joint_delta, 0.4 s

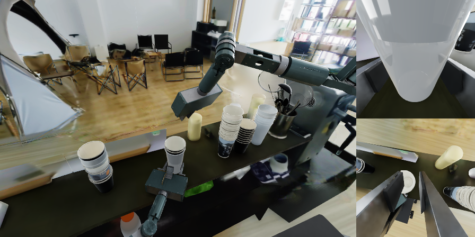R joints 11 56 7 -94 79 81 46, 593 -223 292, 49 14 -86, 27 -96 -1, 22. L joints -103 -110 155 -51 105 32 -114, 585 -181 35, 81 -58 -7, -58 -81 0, 62. Torso joints 275. Base. Head -20 35. Camera 99 -19 654, 77 -28 -58, -33 -94 1

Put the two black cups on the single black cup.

R458498473488453452523499 L500500500500500500500497
